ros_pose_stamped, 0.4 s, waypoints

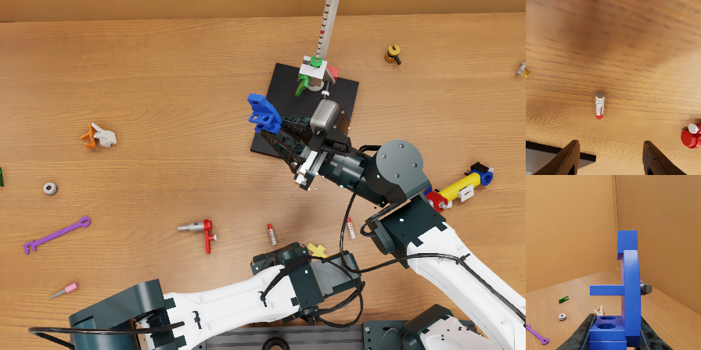R 305 19 338, 51 86 5, 86 -50 -6, 25. L 157 12 76, 43 12 -89, -30 95 -1, 40. Camera 34 43 928, 32 -1 -95, -3 -100 0
right_pose: {position: {x: 0.3054, y: 0.0194, z: 0.3383}, orientation: {x: -0.608, y: -0.326, z: -0.618, w: 0.377}}
right_gripper: {position: 0.0246}
left_pose: {position: {x: 0.1571, y: 0.0125, z: 0.0759}, orientation: {x: -0.147, y: 0.962, z: 0.029, w: 0.228}}
left_gripper: {position: 0.0403}

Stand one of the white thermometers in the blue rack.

right_pose: {position: {x: 0.3054, y: 0.0194, z: 0.3385}, orientation: {x: -0.607, y: -0.326, z: -0.618, w: 0.377}}
right_gripper: {position: 0.0000}
left_pose: {position: {x: 0.1695, y: 0.0076, z: 0.0664}, orientation: {x: -0.115, y: 0.959, z: 0.032, w: 0.258}}
left_gripper: {position: 0.0401}
